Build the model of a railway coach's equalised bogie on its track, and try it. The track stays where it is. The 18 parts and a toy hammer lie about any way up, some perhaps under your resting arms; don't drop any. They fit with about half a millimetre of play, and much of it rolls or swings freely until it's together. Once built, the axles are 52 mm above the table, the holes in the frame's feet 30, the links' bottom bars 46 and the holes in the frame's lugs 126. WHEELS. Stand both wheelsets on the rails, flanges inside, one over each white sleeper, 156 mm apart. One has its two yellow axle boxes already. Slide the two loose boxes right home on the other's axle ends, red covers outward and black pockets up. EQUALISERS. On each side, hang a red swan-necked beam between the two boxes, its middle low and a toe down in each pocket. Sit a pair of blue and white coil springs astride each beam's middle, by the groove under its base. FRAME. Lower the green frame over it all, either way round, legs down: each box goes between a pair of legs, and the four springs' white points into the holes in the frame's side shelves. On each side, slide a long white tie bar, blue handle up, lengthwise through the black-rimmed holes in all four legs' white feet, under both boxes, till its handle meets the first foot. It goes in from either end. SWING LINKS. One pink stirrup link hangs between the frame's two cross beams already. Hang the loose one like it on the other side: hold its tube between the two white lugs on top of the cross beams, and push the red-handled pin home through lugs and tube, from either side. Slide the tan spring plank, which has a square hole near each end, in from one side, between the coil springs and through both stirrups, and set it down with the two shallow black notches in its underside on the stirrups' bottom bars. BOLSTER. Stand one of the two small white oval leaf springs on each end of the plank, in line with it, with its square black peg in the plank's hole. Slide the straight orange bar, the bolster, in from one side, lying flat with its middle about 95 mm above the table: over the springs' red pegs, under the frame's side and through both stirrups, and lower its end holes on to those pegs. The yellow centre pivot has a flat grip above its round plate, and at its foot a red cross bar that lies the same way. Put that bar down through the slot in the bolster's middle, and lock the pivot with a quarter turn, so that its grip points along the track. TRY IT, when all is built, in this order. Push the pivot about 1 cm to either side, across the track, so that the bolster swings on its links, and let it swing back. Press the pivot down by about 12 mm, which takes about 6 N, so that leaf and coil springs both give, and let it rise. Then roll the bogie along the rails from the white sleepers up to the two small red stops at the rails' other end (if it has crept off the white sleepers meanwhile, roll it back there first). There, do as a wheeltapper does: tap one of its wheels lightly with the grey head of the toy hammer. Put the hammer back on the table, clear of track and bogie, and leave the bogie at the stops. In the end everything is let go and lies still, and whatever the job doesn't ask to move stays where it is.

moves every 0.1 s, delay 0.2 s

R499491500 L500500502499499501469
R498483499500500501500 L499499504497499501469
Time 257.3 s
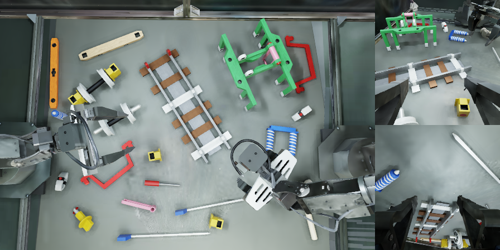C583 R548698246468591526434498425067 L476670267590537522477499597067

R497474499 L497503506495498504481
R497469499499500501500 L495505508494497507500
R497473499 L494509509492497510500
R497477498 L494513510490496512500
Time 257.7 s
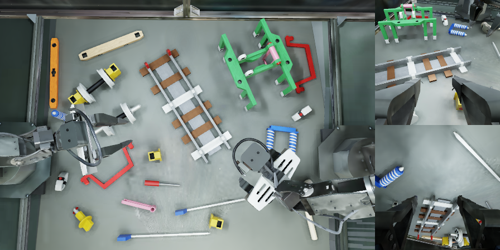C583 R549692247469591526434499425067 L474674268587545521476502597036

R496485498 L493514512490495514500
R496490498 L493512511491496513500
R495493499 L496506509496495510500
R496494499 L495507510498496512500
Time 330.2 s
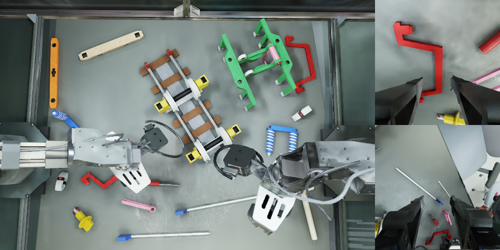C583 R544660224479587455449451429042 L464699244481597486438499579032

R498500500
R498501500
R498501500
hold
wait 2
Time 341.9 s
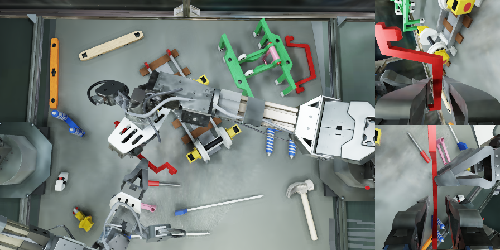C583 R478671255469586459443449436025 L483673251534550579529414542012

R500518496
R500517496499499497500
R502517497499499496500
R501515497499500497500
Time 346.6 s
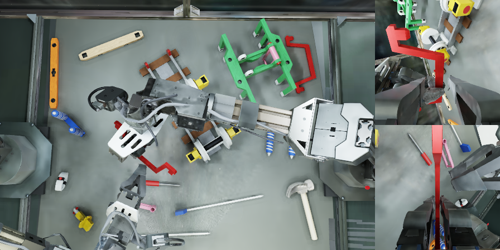C583 R478676254472587459441451436007 L482667244536551578527414544026

R515471515510507496493 L505473488494500492500
R522483520512508492493 L506479492495500493500
R526493520513508490493 L505483494496500495500
R527505520513509489493 L504490496498500496500
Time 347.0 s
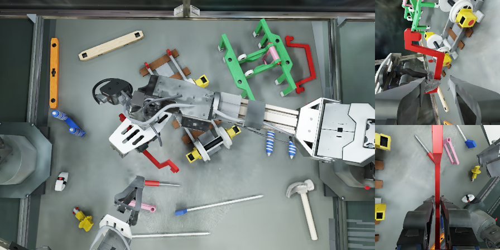C583 R483671261477593471431463437007 L483659240540552575520415549026

R527515519513509489493 L502494497
R524523518513508490493 L501496497
R522527518512507491493 L502496497
R517521513509505493493 L502496498
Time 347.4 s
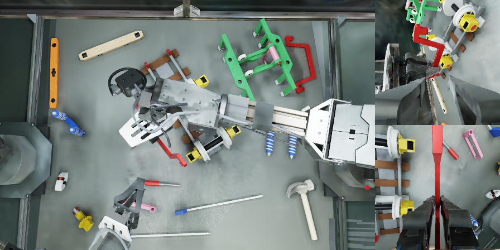C583 R491679268487598487420482442007 L483658239540553575519415550026

R514522509507504494493 L501496498
R513525508506504494493 L501497498
R511526507506503494493 L500498499
R510526505505502494493
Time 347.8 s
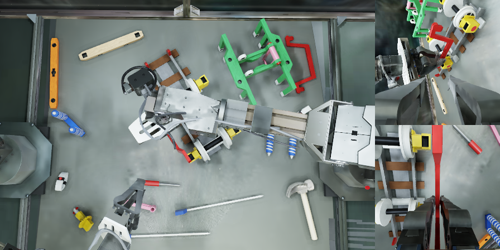C583 R495686271493600494416491446007 L484657239541552575518415550026

R508520503503501496493
R508518502502500496493
R507518502502500497493
R507518502502501497493
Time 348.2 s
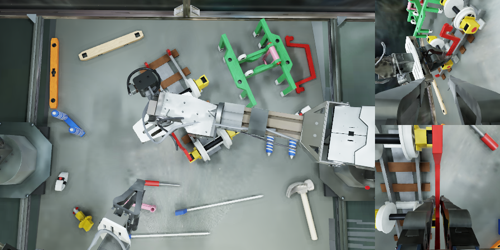C583 R496692272496600498415495447007 L484657239541552575517415550026

R506515502502501497493
R506513502502500497493
R506511501502500497493
R505510501502500497493
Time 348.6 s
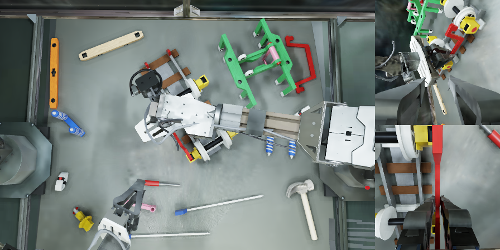C583 R497696273497600499415497448007 L484657239541552575517415550026

R505511500501500497493
R505511500
R504511500
R505509499
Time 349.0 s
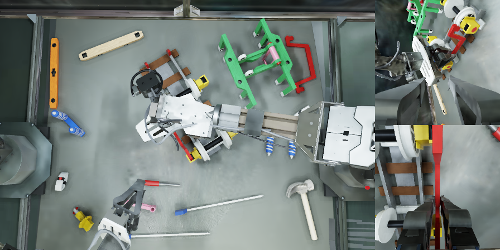C583 R497698273498600500414498449007 L484657239541552575517415550026

R504506499
R505506499
R504505499
R504504500
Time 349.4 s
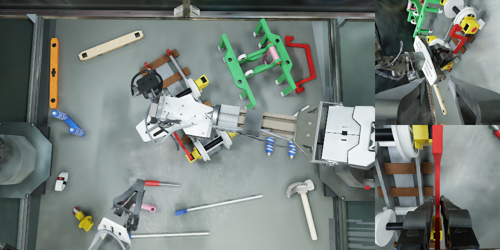C583 R497699273498600499414498449007 L484657239541552575517415550026

R505506499
R504504500
R502502500
hold
hold
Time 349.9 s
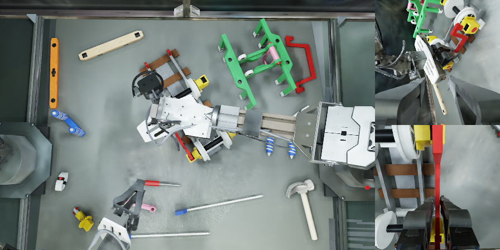C583 R498700273500600500414500448007 L484657239541552575517415550026

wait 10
R501502500
R500504501501499501493
R500504501
R499504500
R500504500
R500504499
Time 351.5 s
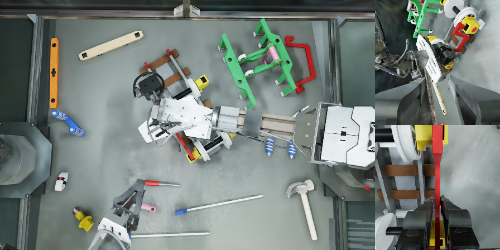C583 R499702273500600501415500448007 L484657239541552575517415550026

R499504499
R499505499
R499504500
R499505500
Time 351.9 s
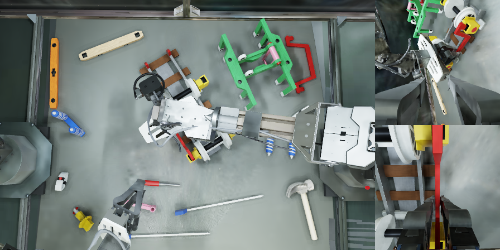C583 R498703273499600501415500448007 L484657239541552575517415550026

R500507500
R500506500
R500505500
R499505499
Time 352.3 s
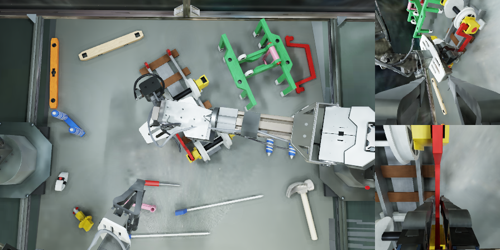C583 R498704273499600501415500448007 L484657239541552575517415550026

R500505500
R501504500
R501503500
R500502502
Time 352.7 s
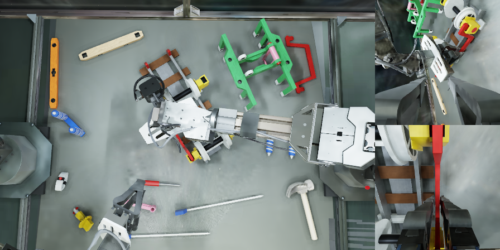C583 R498706273499600501415500448007 L484657239541552575517415550026

R500502501
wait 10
R500499501500500500525 L492502502499499500500
R500500500500500500525 L483504503498498500500
R500500501500500500519 L477504507495495498500
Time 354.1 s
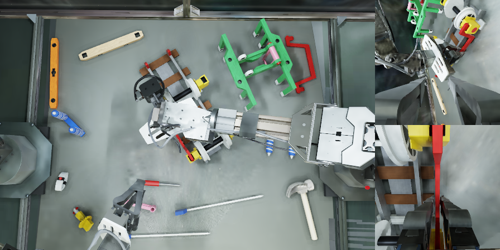C583 R498706273499600501415500448012 L483657239541553574517415550026

L475504510492492496500
R497487500500500502500 L478504514489489494500
R494476501500500503500 L482505516488487493500
R494465502501500504500 L486505518487486493500
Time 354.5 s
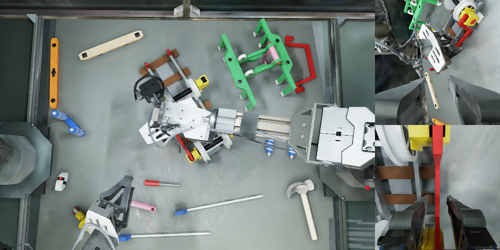C583 R498706273500600501415500448031 L476657241538558572508420560026

R494455503501501506500 L490505518486486493500
R500449505500500508500 L492505517486487493500
R506448507499500509500 L493505516487487493500
R508460507499501507500 L495505512491491496500
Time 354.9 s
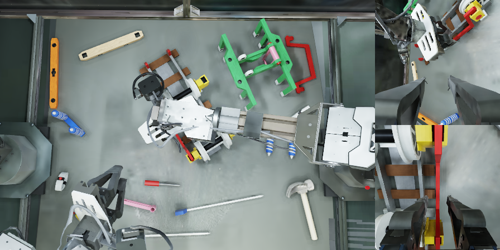C583 R498697273497600501415498447031 L472658246534566567489432573026

R514465509498501508500 L496506511492492496500
R520465509497499511500 L495506512491491496500
R518468508497499511500 L496505511492492496500
R523473512497500513500 L496506511491491496500
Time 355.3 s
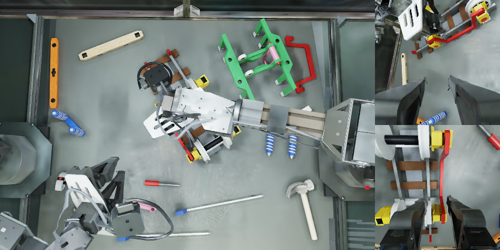C583 R504684276487599498417488446031 L471658250531573561475444579026

R528477512496500514500 L497506511490490495500
R527479513497501514500 L497506511491491496500
R530484514498502514500 L497506512491491496500
R533488513499502515500 L497507511490491496500
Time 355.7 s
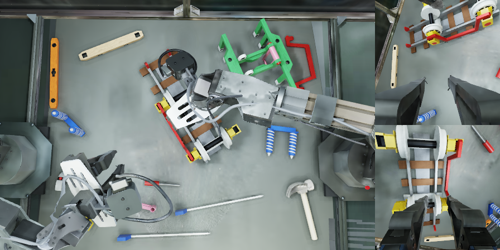C583 R513677280472596495420474446031 L471658253530577556462456582026

R529490512499503514500 L497506511491491496500
R530492514500505514500 L497507511490491496500
R534495514502505514500 L498507511489491495500
R529495513502505513500 L498507511491491496500
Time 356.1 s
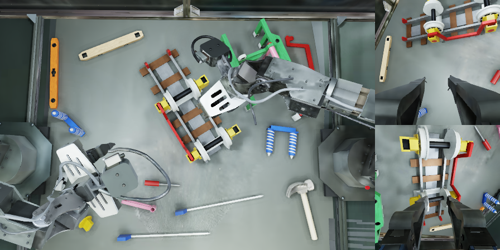C583 R523675284459591495424463447031 L470658256530581550453467582026

R529497514504507512500 L498507512491491496500
R532499515505508513500 L498507511489490495500
R526500512505507510500 L499506510491492496500
R527500513506509510500 L499507510490491496500
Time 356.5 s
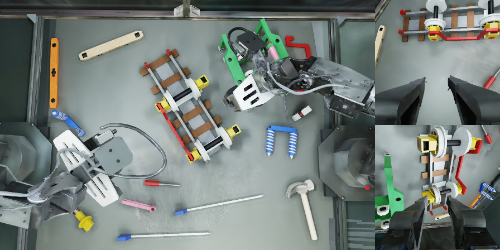C583 R535673288445584503428454448031 L470658260531585543441482579026

R531502513508509510500 L499508511488490495500
R524502512506508508500 L499507509491492496500
R526503514507509507500 L500507511490491496500
R531505515509510507500 L500508510488490495500
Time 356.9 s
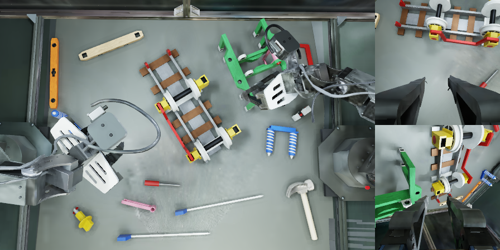C583 R546673293436575517429451450031 L470659264534587535431497573026

R523504512507508505500 L500507510491492497500
R524505513508510505500 L500507510491491496500
R529506513510511505500 L501507510488490495500
R536505518513513505500 L502507514486488493500
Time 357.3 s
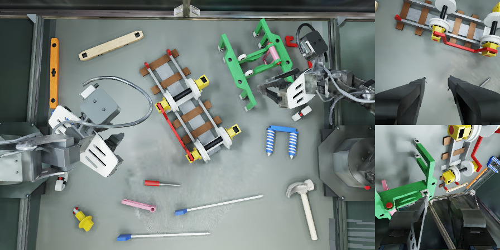C583 R555673297433567532428451451031 L470659267536589528424511564026

R538506520514515504500 L502508516485487493500
R538508519513516502500 L503507514485488493500
R539510518512516500500 L504507514485488493500
R539511518512515497500 L505510514485488493500
